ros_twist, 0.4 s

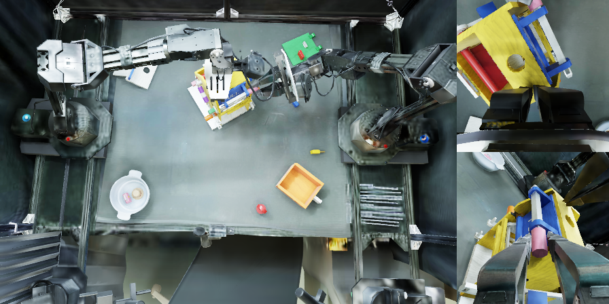R 81 -82 200, -37 92 -17, 61 37 70, 14. L 75 25 227, -3 -1 -100, -100 -4 3, 0. Camera -267 -11 1064, 19 0 -98, 2 -100 1

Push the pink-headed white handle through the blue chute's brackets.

right_twist: {linear: {x: -0.002, y: 0.002, z: 0.000}, angular: {x: 0.00, y: 0.00, z: 0.00}}
right_gripper: {position: 0.000}
left_twist: {linear: {x: -0.001, y: 0.000, z: 0.000}, angular: {x: 0.00, y: 0.00, z: 0.00}}
left_gripper: {position: 0.000}
